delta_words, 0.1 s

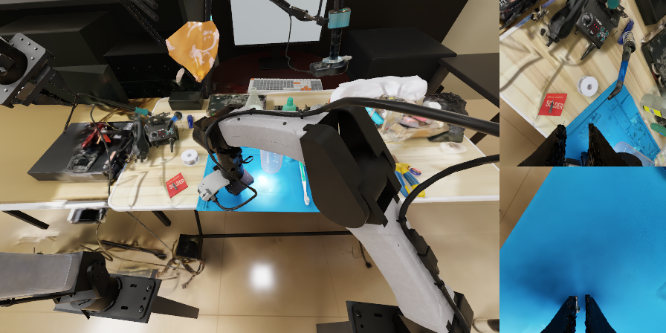R -62 495 312, 1 100 1, -61 0 79, 9. L -355 194 340, 4 87 49, 57 -42 71, 18. Camera 511, -4 78 63, 100 5 0

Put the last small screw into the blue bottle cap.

R right 3 down 2 near 1 tipnear 1 close 9 L right 0
